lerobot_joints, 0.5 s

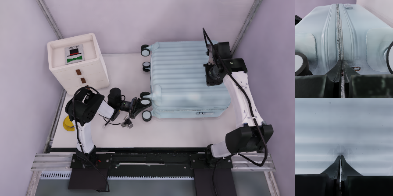R joints 5 83 91 -67 5 0, 313 -291 265, 53 -3 -85, 6 -100 7, 0. L joints -25 114 35 66 79 101, 270 6 125, -23 -97 -4, 0 4 -100, 0. Camera -198 -24 971, 52 4 -85, 1 -100 -4
{"right_j1.pos": 5.2, "right_j2.pos": 82.5, "right_j3.pos": 90.9, "right_j4.pos": -67.3, "right_j5.pos": 4.8, "right_j6.pos": -0.2, "right_grip.pos": 0, "left_j1.pos": -24.6, "left_j2.pos": 113.8, "left_j3.pos": 34.6, "left_j4.pos": 66.4, "left_j5.pos": 78.5, "left_j6.pos": 101.2, "left_grip.pos": 0}

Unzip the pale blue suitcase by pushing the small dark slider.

{"right_j1.pos": 5.5, "right_j2.pos": 84.3, "right_j3.pos": 88.5, "right_j4.pos": -69.4, "right_j5.pos": 1.8, "right_j6.pos": 0.0, "right_grip.pos": 0, "left_j1.pos": -23.4, "left_j2.pos": 115.5, "left_j3.pos": 39.0, "left_j4.pos": 63.8, "left_j5.pos": 76.2, "left_j6.pos": 102.2, "left_grip.pos": 0}
